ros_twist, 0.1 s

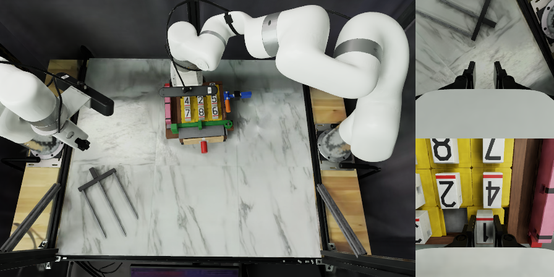R 176 10 116, 0 0 -100, -8 100 0, 20. L -69 304 244, 0 0 -100, 56 83 0, 26. Camera -317 -66 991, 33 1 -94, 1 -100 0

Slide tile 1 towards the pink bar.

right_twist: {linear: {x: -0.001, y: 0.024, z: 0.001}, angular: {x: 0.00, y: 0.00, z: 0.00}}
right_gripper: {position: 0.017}
left_twist: {linear: {x: 0.000, y: 0.000, z: 0.000}, angular: {x: 0.00, y: 0.00, z: 0.00}}
left_gripper: {position: 0.028}
